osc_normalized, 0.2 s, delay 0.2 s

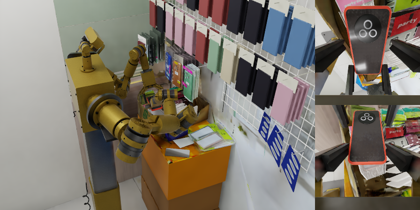R 388 236 138, 21 69 -69, 98 -15 15, 75. L 397 298 137, 15 -17 -97, 97 -15 18, 91. Camera -265 -1390 1348, 31 76 -56, 93 -38 0

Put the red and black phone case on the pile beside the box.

[0.000, 0.000, 0.000, 0.000, 0.000, 0.000, -0.45, 0.007, 0.004, 0.010, -0.001, -0.005, -0.001, -1.00]
